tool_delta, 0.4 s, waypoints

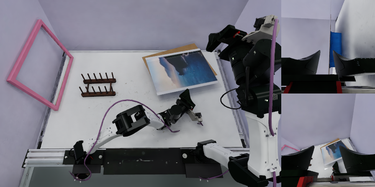R 286 405 454, 4 -2 100, 95 30 -4, 93. L 273 855 501, 70 -3 72, 4 100 1, 46. Camera 946, 0 86 51, 100 0 0

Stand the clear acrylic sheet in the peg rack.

R500500500 L495508501497500503499
